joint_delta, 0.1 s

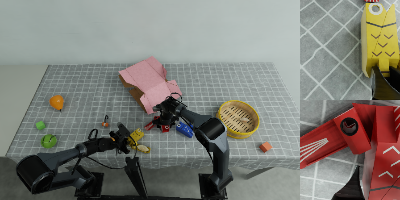R joints 35 115 -77 1 59 22, 294 -75 20, -3 -2 -100, 21 -98 1, 53. L joints -36 69 -19 -37 11 45, 193 130 44, 37 -41 -84, -73 -68 1, 12. Camera -154 -21 939, 57 3 -82, 2 -100 -2

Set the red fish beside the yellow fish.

R502473493498519503501 L501492505511500489488
